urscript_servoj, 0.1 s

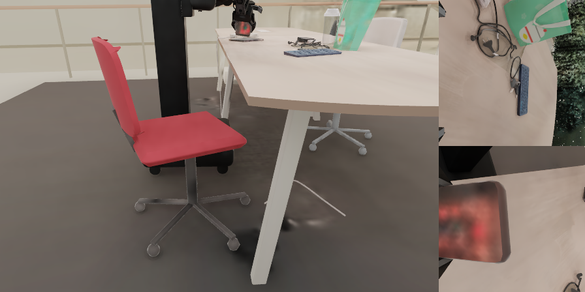R joints 58 -37 -37 -124 -9 4 76, 163 -333 121, 11 69 -72, 95 -27 -12, 72. L joints 35 19 24 -137 6 22 -69, 290 210 191, 46 -79 -42, -87 -49 -2, 107. Camera 17 -1898 202, 1 91 -41, 100 -2 -1
servoj([1.0129, -0.6540, -0.6531, -2.1714, -0.1516, 0.0767, 1.3332]) # right
rq_move(84) # right
servoj([0.6086, 0.3335, 0.4271, -2.3968, 0.1036, 0.3828, -1.1984]) # left
rq_move(0) # left

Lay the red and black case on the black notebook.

servoj([0.9083, -0.6664, -0.4766, -2.2122, -0.1731, 0.0705, 1.2771]) # right
rq_move(181) # right
servoj([0.6155, 0.3853, 0.3198, -2.3797, 0.1112, 0.3061, -1.1863]) # left
